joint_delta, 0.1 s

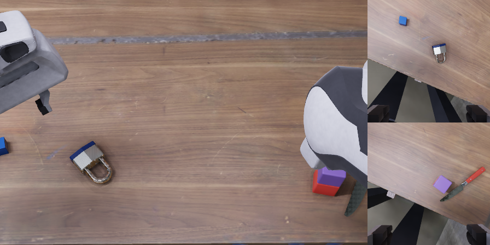R joints 2 -29 -7 -160 -4 130 19, 346 -275 249, -3 1 -100, 40 -91 -2, 78. L joints -1 -23 -1 -149 -15 120 25, 379 206 283, -10 -21 -97, 46 -88 14, 78. Camera 11 -22 879, 52 -1 -85, -2 -100 0

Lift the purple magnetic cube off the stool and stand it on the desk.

R520580463507477573361500 L491598495564416492405500
